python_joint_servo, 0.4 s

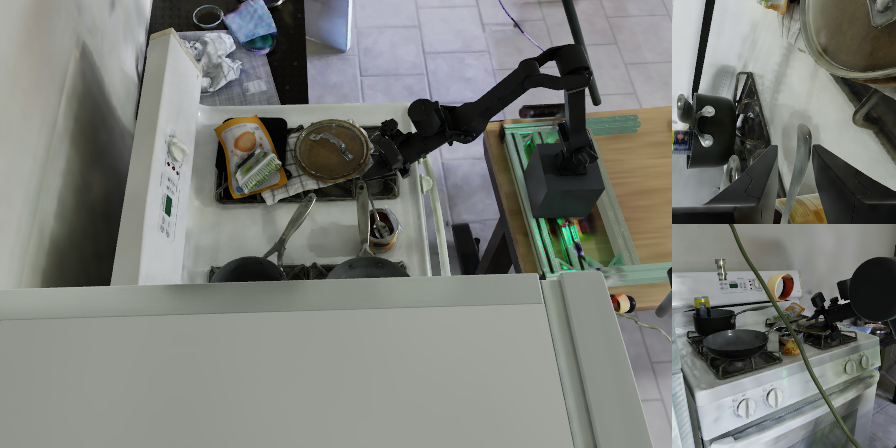R joints 3 110 55 31 -17 67, 507 80 94, 85 34 -39, -25 -40 -88, 19. Camera 605 898 1301, -2 -50 -87, -100 3 0
arm.servo_j([0.056, 1.914, 0.955, 0.534, -0.298, 1.163])
arm.gripper.move(0.019)

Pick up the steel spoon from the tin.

arm.servo_j([0.065, 1.950, 0.985, 0.544, -0.292, 1.166])
arm.gripper.move(0.000)
